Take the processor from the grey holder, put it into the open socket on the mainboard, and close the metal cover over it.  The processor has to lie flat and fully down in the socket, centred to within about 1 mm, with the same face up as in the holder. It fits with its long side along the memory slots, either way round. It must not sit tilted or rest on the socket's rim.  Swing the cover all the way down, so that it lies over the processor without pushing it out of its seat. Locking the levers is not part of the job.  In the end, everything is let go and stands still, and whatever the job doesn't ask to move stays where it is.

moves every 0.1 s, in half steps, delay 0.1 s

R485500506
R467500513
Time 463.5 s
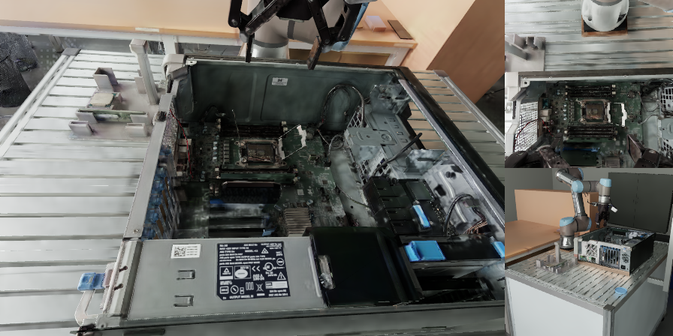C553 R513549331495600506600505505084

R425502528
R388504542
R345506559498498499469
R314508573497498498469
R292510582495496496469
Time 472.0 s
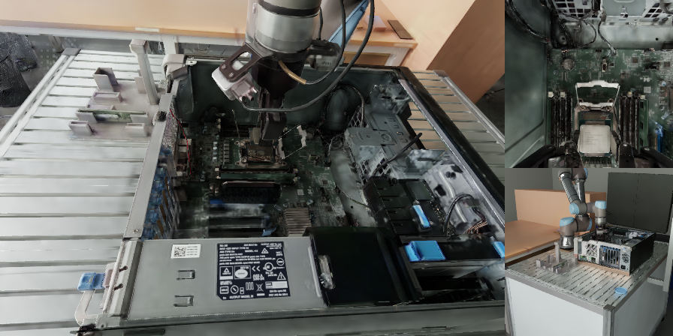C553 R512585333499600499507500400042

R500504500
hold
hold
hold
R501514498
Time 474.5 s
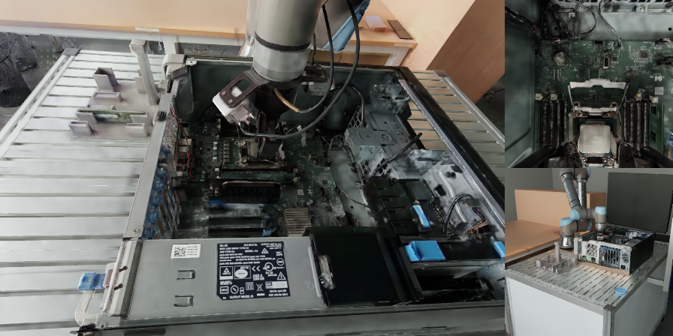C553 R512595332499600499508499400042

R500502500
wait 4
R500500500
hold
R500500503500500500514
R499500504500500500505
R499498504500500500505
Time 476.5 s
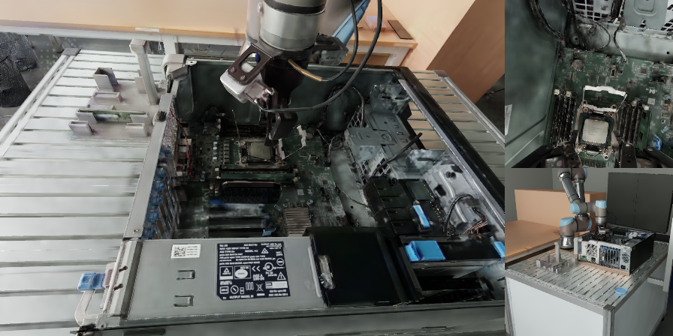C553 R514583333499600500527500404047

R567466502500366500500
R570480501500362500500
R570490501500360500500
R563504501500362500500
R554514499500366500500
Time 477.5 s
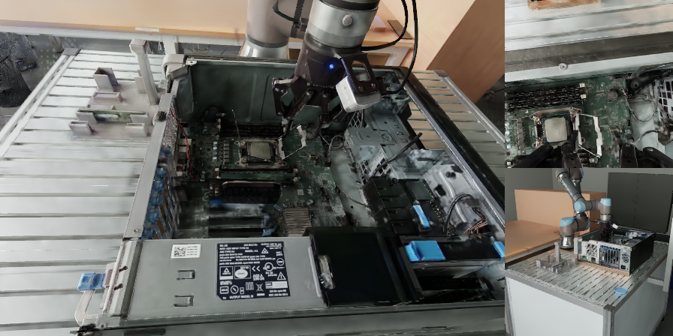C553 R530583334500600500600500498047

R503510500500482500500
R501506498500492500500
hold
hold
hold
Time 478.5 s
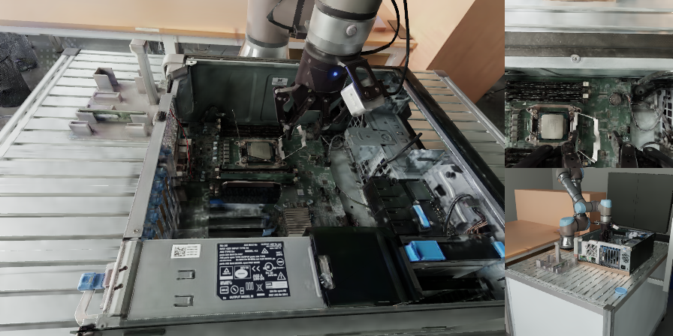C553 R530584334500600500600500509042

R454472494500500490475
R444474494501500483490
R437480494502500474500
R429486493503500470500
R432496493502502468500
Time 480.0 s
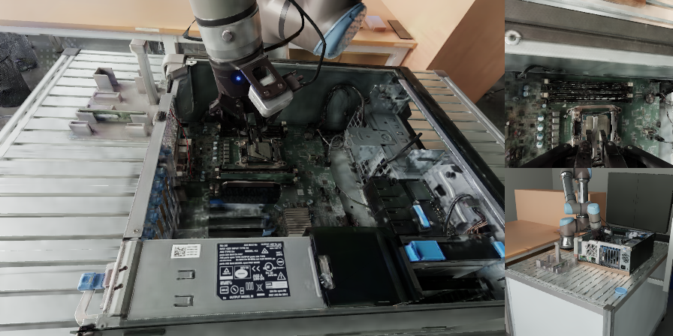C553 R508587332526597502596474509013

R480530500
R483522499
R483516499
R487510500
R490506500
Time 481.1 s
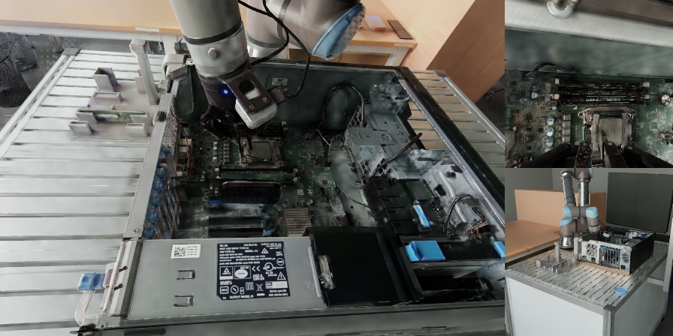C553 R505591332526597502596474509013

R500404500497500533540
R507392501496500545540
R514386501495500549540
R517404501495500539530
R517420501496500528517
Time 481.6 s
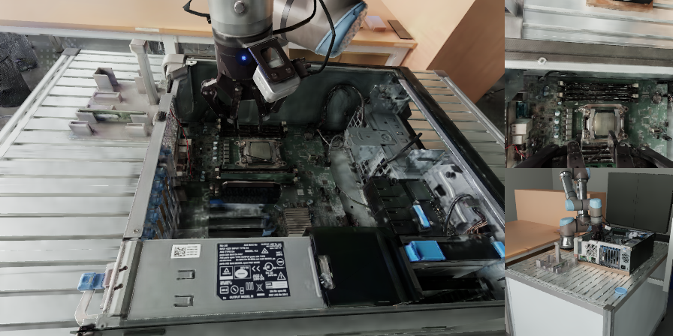C553 R505579332510599501599490509043

R512446501496500518500
R507466501498500509500
R504480501
R503490500
R501494498
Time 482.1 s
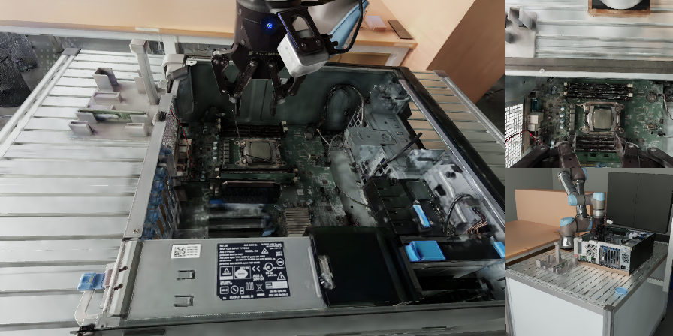C553 R507571332501600500600499509053

R501496498
hold
hold
hold
hold
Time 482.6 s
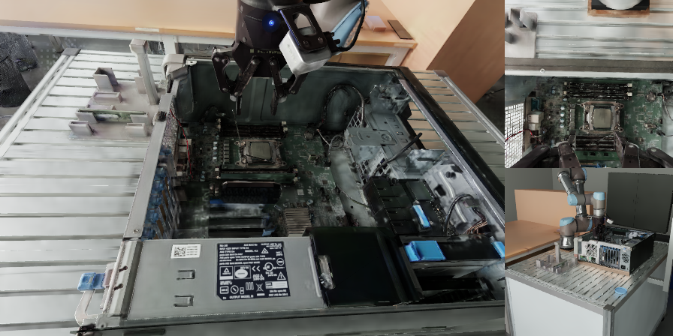C553 R507570332500600500600500509053

hold
hold
hold
hold
hold
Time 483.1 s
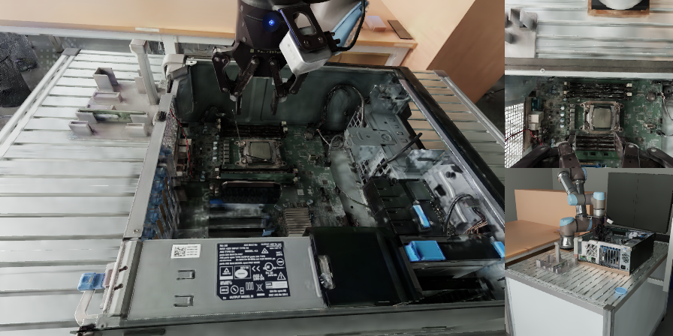C553 R507570332500600500600500509053

hold
hold
hold
hold
hold
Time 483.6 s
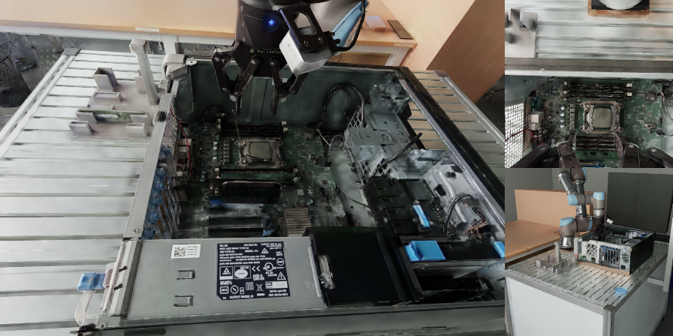C553 R507570332500600500600500509053

done
